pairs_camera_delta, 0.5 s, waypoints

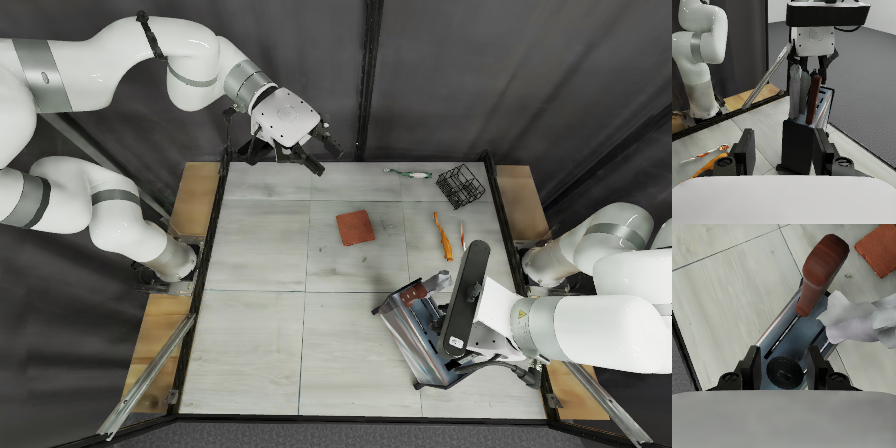R 206 184 572, -37 24 89, 41 -82 39, 36. L -15 -123 581, 74 68 3, -62 69 -37, 48. Camera 880, 0 -43 -90

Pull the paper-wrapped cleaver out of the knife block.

R: position x=+17 y=-29 z=-62 rotation rx=+0.4 ry=-1.3 rz=-6.0 grip=+1 | L: position x=+0 y=+0 z=+0 grip=+1
